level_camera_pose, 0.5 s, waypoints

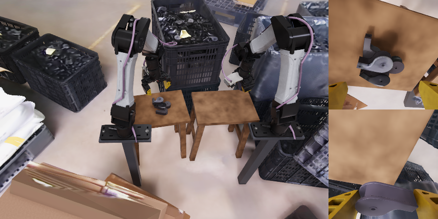R 401 851 856, 8 99 11, -40 -7 92, 62. L -33 832 805, 14 98 -11, 90 -8 44, 83. Camera 1332, 0 78 63, 100 0 0
R600713464508599511460493592062 L492708451514598489590492544083

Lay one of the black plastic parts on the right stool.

R602716462516598508457499590056 L489710449508598484589500546083
